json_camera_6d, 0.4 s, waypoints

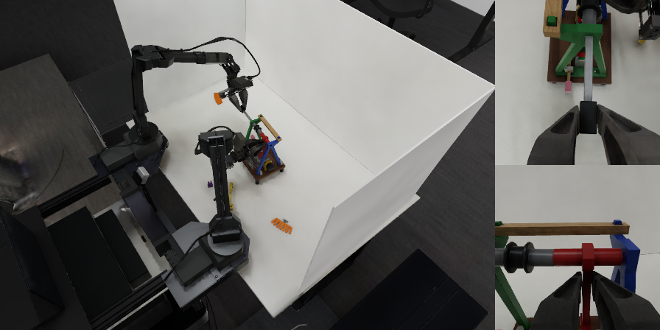R 64 -86 1349, 87 -41 29, 50 71 -50, 7. L -23 -240 1416, 30 87 38, -86 42 -29, 15. Camera 1231, 0 -58 -81
{"right": {"position": [0.064, -0.086, 1.349], "rotation": [-0.001, -0.575, -0.818, 0.500, 0.708, -0.498], "gripper": 0.007}, "left": {"position": [-0.023, -0.240, 1.416], "rotation": [0.417, 0.234, -0.878, -0.856, 0.425, -0.293], "gripper": 0.015}}

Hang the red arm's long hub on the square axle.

{"right": {"position": [0.062, -0.086, 1.348], "rotation": [-0.002, -0.583, -0.813, 0.505, 0.701, -0.504], "gripper": 0.022}, "left": {"position": [-0.024, -0.239, 1.416], "rotation": [0.421, 0.233, -0.877, -0.856, 0.421, -0.299], "gripper": 0.000}}
